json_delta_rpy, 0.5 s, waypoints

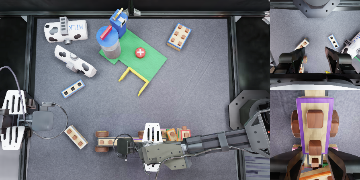R -98 -86 66, 0 -16 -99, 100 0 1, 31. L -6 305 205, 0 -4 -100, 100 0 0, 53. Camera 2 -9 844, 12 0 -99, 0 -100 0

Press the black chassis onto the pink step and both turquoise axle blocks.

{"right": {"position": {"x": -3.4, "y": -4.4, "z": -5.1}, "rotation": {"roll": -0.8, "pitch": 0.1, "yaw": -0.1}, "grip": 0.00}, "left": {"position": {"x": -1.0, "y": -1.3, "z": -5.3}, "rotation": {"roll": 1.6, "pitch": -0.2, "yaw": 0.4}, "grip": 1.00}}
